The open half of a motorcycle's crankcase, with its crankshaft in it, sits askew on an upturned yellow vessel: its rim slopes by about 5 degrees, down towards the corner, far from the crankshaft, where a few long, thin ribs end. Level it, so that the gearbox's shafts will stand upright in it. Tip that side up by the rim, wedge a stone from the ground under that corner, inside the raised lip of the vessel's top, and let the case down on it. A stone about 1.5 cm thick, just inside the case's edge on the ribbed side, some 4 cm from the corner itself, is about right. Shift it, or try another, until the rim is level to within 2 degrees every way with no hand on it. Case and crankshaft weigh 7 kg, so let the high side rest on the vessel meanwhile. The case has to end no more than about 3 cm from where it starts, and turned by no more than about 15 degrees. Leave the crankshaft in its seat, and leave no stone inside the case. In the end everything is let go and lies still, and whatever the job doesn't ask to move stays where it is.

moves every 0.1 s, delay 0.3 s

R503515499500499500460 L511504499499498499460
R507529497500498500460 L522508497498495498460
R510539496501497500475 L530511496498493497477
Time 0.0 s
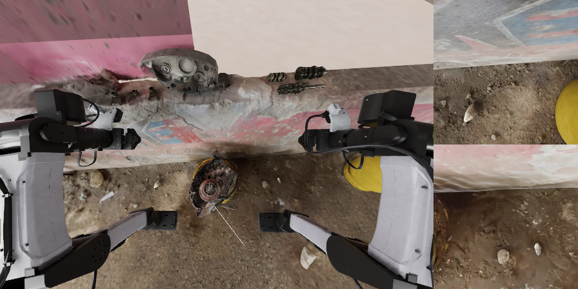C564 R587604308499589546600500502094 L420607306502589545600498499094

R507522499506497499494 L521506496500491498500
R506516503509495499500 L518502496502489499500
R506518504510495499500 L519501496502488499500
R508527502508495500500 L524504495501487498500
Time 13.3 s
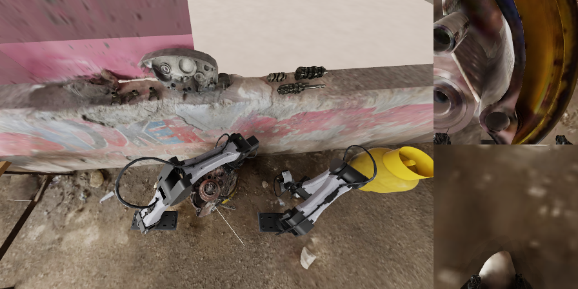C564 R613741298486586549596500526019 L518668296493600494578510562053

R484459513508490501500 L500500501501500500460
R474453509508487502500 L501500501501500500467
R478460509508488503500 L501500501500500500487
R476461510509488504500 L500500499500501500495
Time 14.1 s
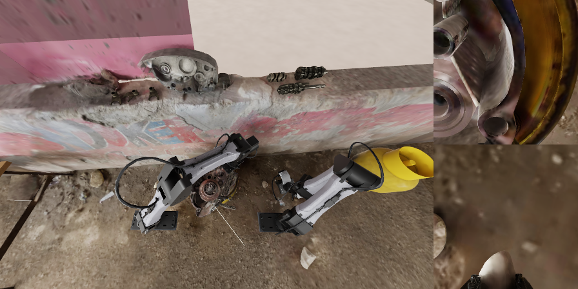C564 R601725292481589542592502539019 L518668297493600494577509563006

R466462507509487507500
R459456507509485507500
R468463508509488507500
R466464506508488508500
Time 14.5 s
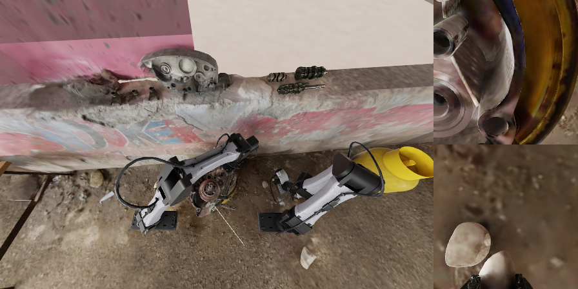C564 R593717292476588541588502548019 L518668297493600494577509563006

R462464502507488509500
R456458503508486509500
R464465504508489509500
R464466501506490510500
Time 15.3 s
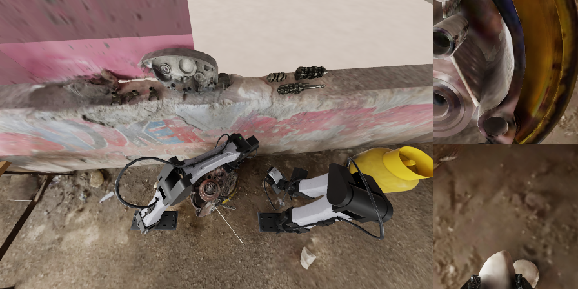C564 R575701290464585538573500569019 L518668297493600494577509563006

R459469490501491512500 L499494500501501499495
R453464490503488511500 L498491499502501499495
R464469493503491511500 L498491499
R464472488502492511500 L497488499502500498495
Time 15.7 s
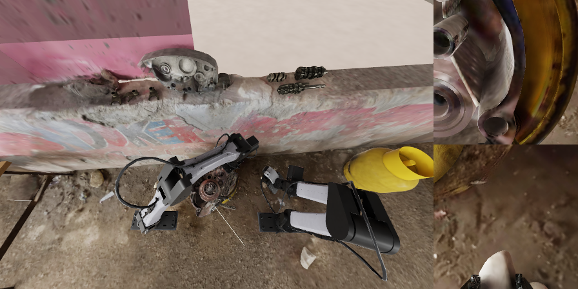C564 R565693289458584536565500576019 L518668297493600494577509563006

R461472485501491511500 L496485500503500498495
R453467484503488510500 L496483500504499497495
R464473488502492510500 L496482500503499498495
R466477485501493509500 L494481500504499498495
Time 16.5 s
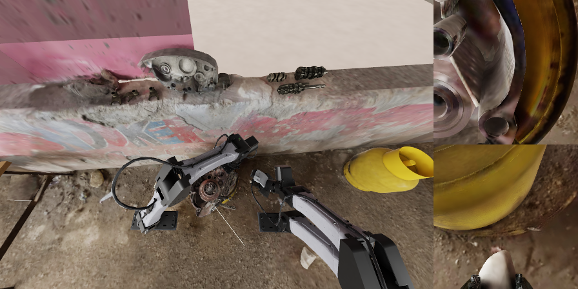C564 R545681281446580527546501589019 L518668297495600496577507563006

R470480487501494507500 L490475501505496498495
R465476486503492508500 L489474501505495498495
R468474492504494509500 L489473501505495499494
R475475498504496509500 L488473501504495499494
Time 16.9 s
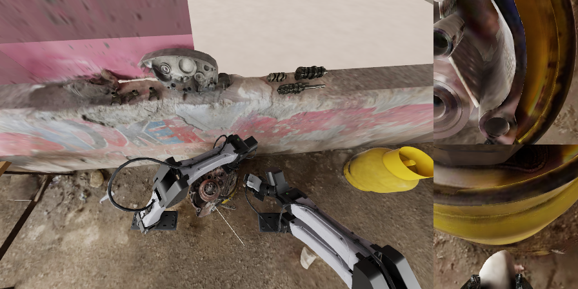C564 R537679276443579522538502593019 L518668297496600497577505563006

R481476504505498509500 L485471503505493499494
R485476508506499509500 L483469504506491498494
R485475509506499509500 L479468506506489498494
R485475509506499510500 L477467507506488498494
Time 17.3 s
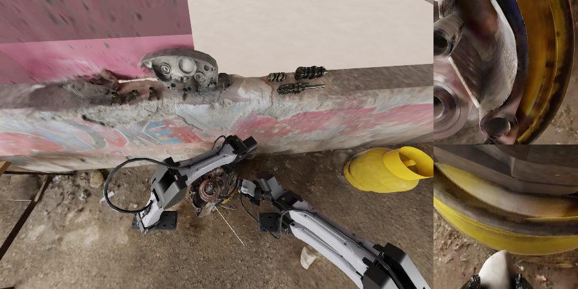C564 R531678270442580516531503595019 L518668297498600498577503564006

R485475509506498510500 L476466508505487499494
R485475509507498510500 L473465509505485499494
R486477508506498509500 L471464510505484499494
R489484504503498507500 L469463510505483499494
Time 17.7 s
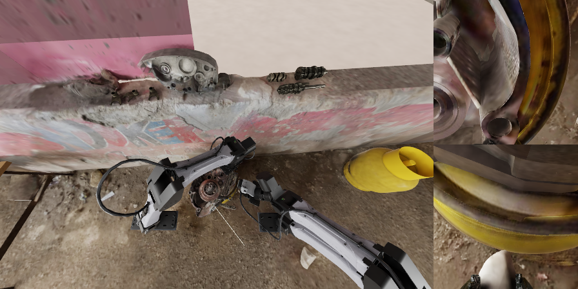C564 R531678270443580516532503595019 L518668297501600500576499564007

R492491501501498505500 L469462509504483500493
R495495500501498503500 L472463506504486501493
R497497501 L475463504504488501493
R498498501 L476463502504489501493
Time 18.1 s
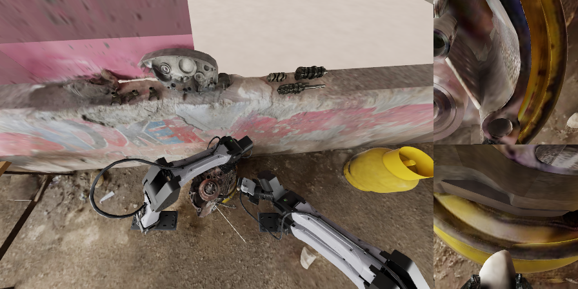C564 R529673272438576519531501595019 L516668299504600502572496569008

R499499502 L476463502504489502493
L476463502504489502493
L476463502503489502493
L476463502504489502493
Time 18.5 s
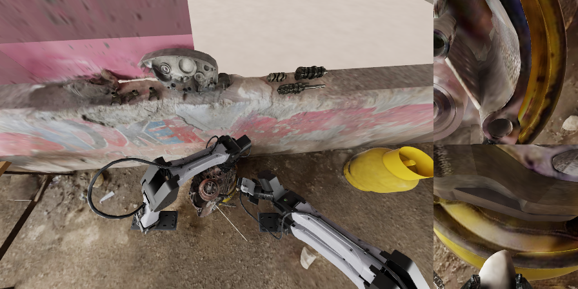C564 R528672272436574519530501595019 L516668300504600502572496570008

L476463502504489502493
L476463502503489502493
L476463502503489502493
L476463502504489502493
L476463502504489502493
L476463502503489502493
R500500500 L500500500500500500493
hold
L499498501
L499498501
L498496500500500501493
L498494500499500503493
L497492499499500504493
L497490499498500505493
L496488499498500505493
L495486499498500506493
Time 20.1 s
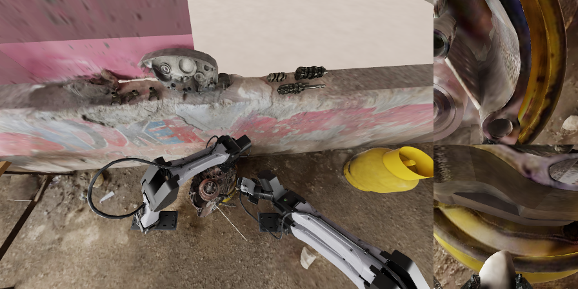C564 R527672272436574520530501595019 L516668300504600501572496570008

L495484498499501506494
L495482498499501506494
L495483498500500504494
L495483499500500503494
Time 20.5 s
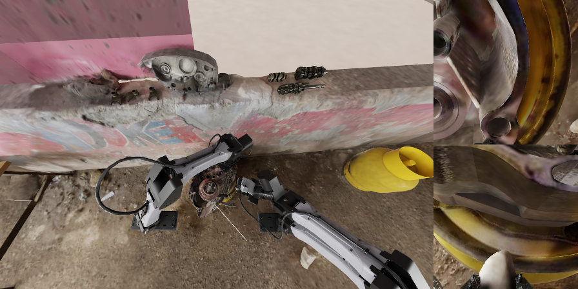C564 R527672272435574519530501595019 L516668300500600498572501569007

L495483499
L495483498
L495483499
L495483499
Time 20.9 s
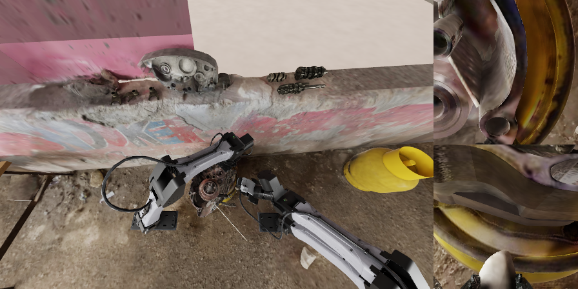C564 R527672272436574520530501595019 L515668300498600497572504569006

L495484499
L495484499
L495485499
L495487500
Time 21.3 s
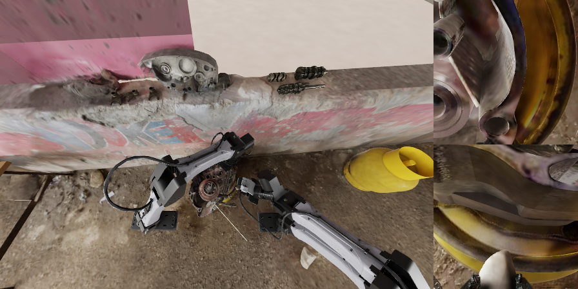C564 R527672272436574520530500595019 L515668299497600496573505569006

L496489500
L496490501
L496491501
L496491501
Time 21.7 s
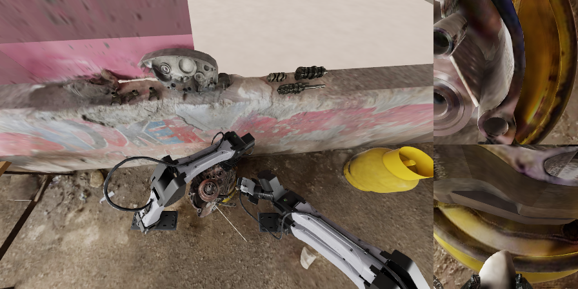C564 R527672272436574520530500595019 L515666299496600496573506568006

L496492501
L497492500
L497493500
L497493500
L497493500
L498495500
L499498501
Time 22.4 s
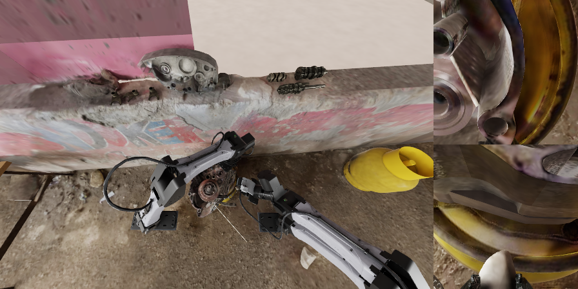C564 R527672272436574520530500595019 L515666299496600496573506568006

hold
hold
hold
hold
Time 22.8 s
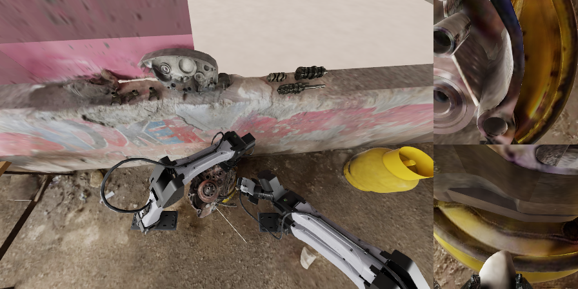C564 R527672272436574520530501595019 L515665298496600496573505568005

L497498501502499499496
L496497500504499498496
L494496501505497498496
L494497503504497498496
L493501505503496498496
L493505508503496499496
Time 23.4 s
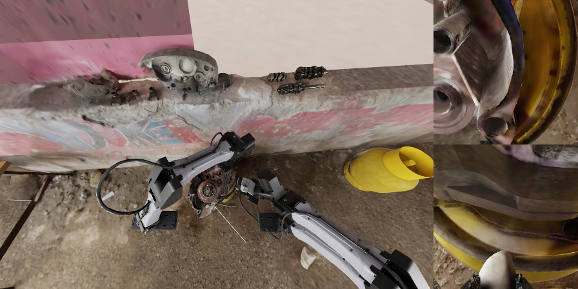C564 R528672272436574520530501595019 L515663298497600498573503569005

L492506509503495499496
L491507510502495499496
L490508512502494499496
L489508513502493499496
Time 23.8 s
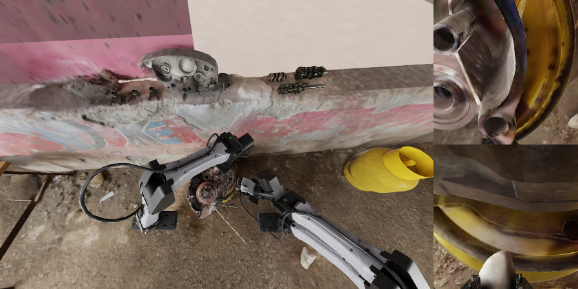C564 R528672272436574520530501595019 L513660297500600501571499571005

L488509514502492499496
L488509514502492499496
L490511513502494500496
L493512513501495500496
